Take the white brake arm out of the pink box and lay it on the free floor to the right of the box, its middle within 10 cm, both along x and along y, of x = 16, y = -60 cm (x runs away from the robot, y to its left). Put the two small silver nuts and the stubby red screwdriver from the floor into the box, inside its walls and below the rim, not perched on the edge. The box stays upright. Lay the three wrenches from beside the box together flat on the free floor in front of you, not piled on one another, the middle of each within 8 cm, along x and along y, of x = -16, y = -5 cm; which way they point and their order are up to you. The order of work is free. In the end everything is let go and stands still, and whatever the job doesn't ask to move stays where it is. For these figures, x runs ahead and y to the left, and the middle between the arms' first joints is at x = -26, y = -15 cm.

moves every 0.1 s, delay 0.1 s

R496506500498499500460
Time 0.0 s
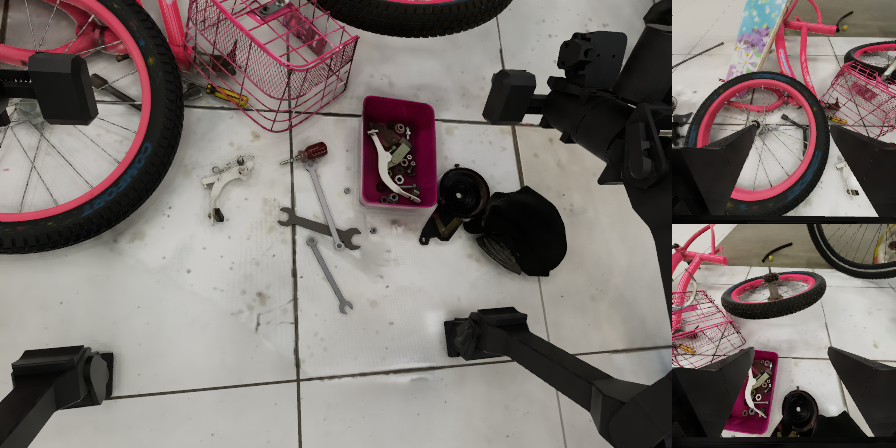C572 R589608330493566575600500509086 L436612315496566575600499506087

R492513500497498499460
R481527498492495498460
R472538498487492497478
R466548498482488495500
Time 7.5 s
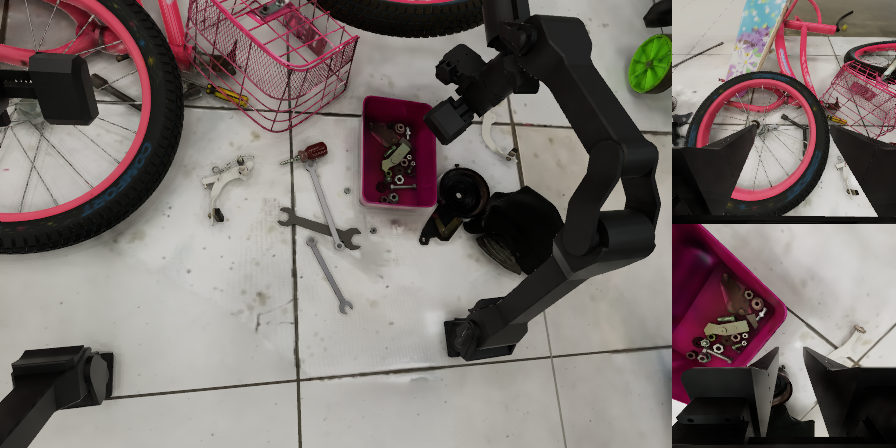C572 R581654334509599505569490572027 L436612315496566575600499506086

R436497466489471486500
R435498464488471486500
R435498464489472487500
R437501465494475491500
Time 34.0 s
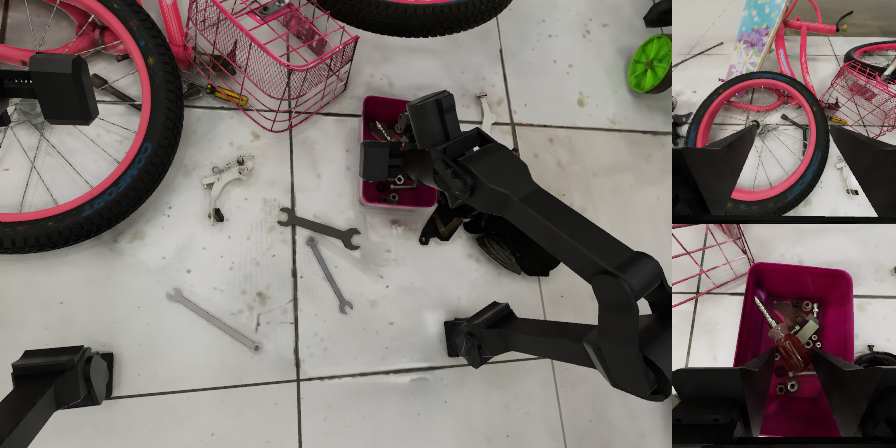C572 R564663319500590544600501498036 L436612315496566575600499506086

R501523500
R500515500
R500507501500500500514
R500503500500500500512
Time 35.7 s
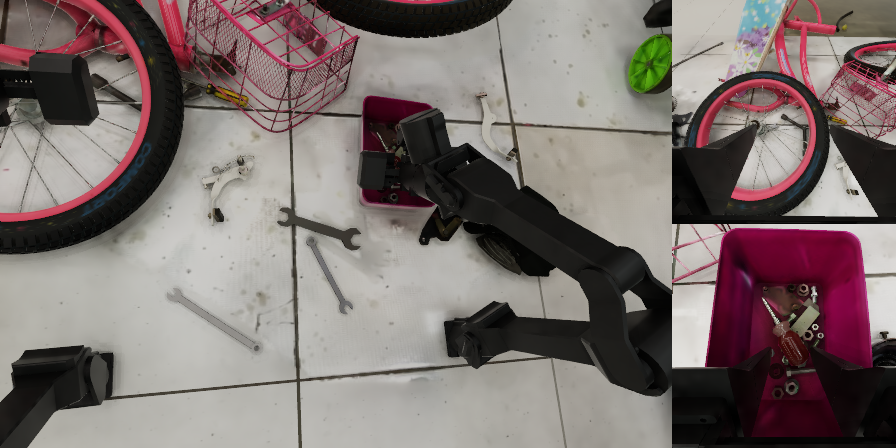C572 R563665315499590544600499503038 L436612315496566575600499506086

R468477467489464491495
R466482469487459490506
R466486470486456489500
R466488471486455489500
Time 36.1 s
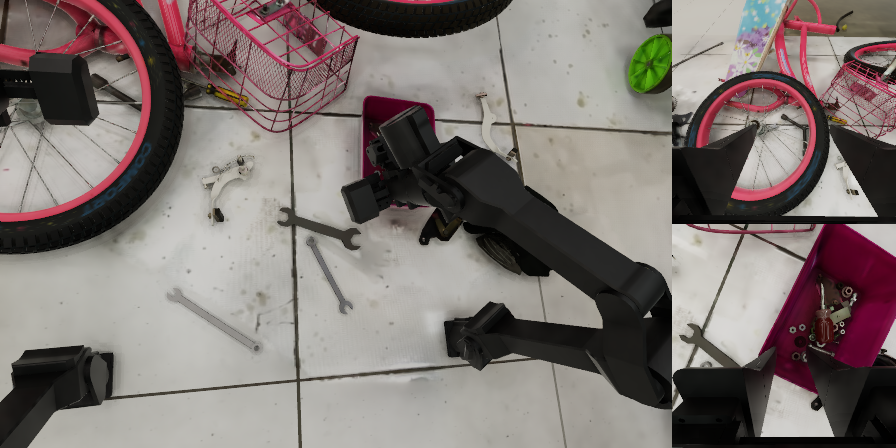C572 R550657302493597525583492556033 L436612315496566575600499506086

R464493470485455489500
R462496469485456489500
R466508472489465492500
R471519476492474494500
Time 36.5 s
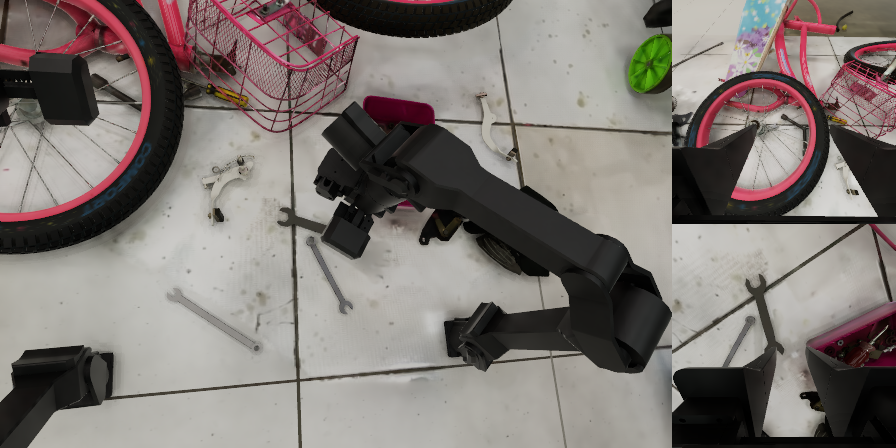C572 R536656289500600503536497593033 L436612315496566575600499506086

R485524487495487497500
R494522495498495499500
R500513499
R500504500
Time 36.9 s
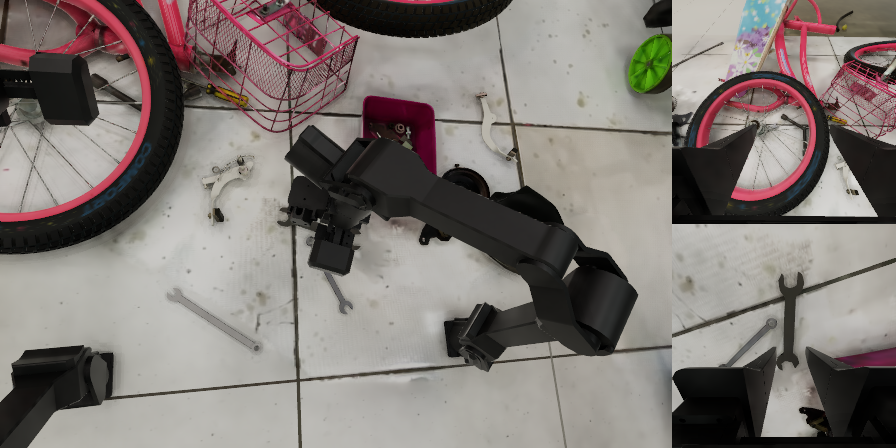C572 R532664286502600499525500597033 L436612315496566575600499506086

hold
hold
hold
hold
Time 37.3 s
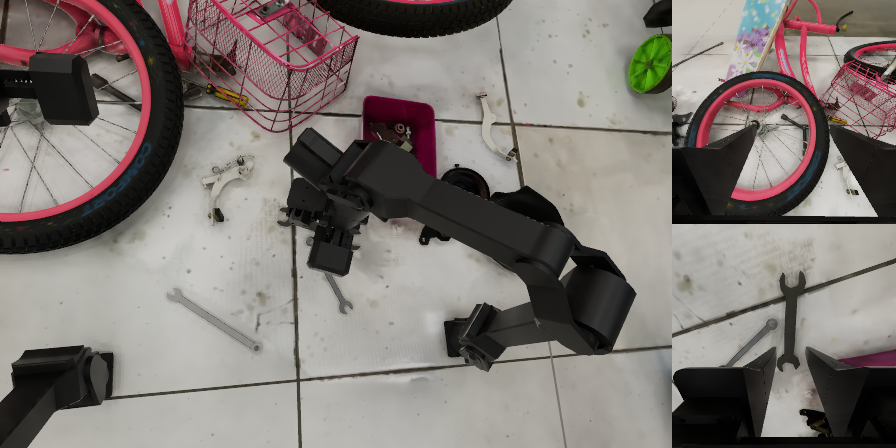C572 R532664286502600499525501597033 L436612315496566575600499506086

R500509500
R500517501501501500500
R501525500
R500528500
R500520500
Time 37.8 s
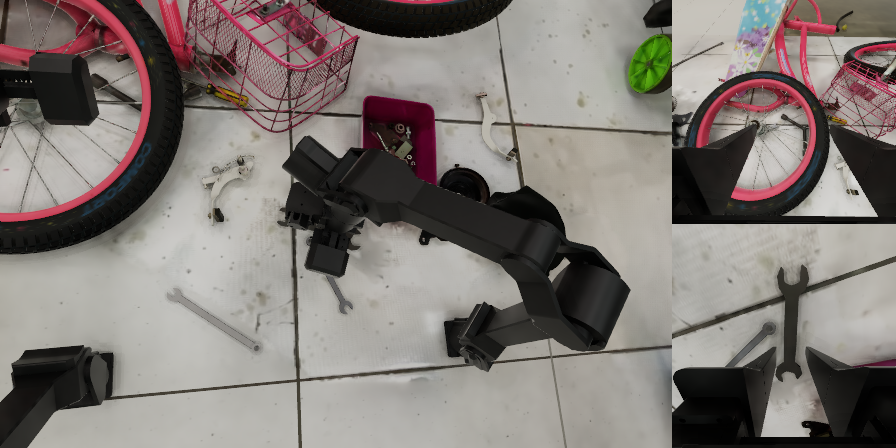C572 R532672286502600499526500596033 L436612315496566575600499506086

R500512500
R500506500
R501506499
R500504500500500500466
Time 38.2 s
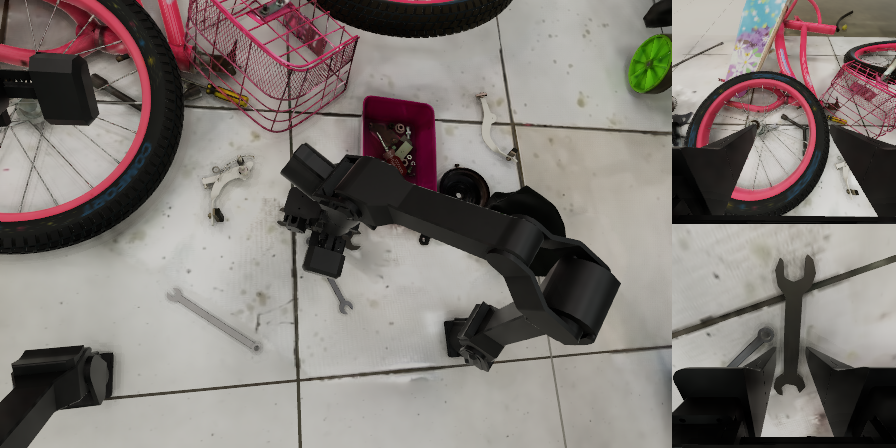C572 R532676286502600499526500596033 L436612315496566575600499506086

R501502500500500500466
R500498500500500500481
R500498499500500500486
R500500499500500500486
